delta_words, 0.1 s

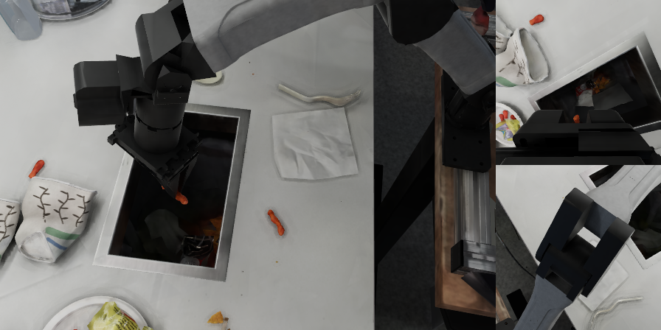R -103 612 287, -23 97 -7, 58 19 79, 8. Camera 650, 0 88 47, 100 0 0

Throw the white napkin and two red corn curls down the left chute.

R right 3 up 3 near 3 tipright 2 close 1
